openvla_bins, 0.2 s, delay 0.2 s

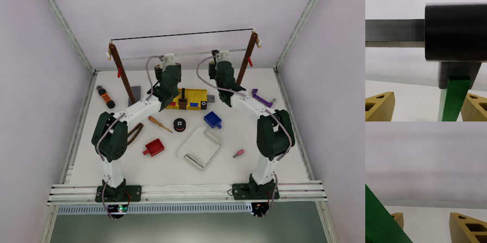R 166 -274 955, -2 -73 69, 100 -4 -1, 40. L -70 -255 927, -13 -75 65, 99 -12 7, 60. Camera 950, -1 -50 -87

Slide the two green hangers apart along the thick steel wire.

138 126 129 128 129 131 83 116 130 128 129 128 129 120
